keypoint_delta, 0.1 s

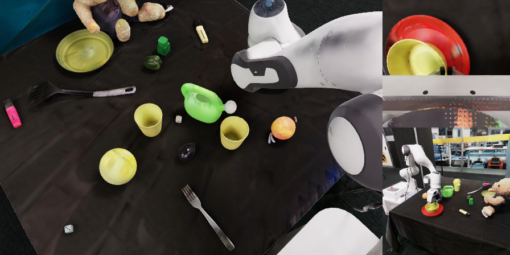R 225 720 576, 18 97 14, -75 23 -62, 3. Camera 761, 1 89 46, 100 -1 0

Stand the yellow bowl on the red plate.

R497499498497501498504499503
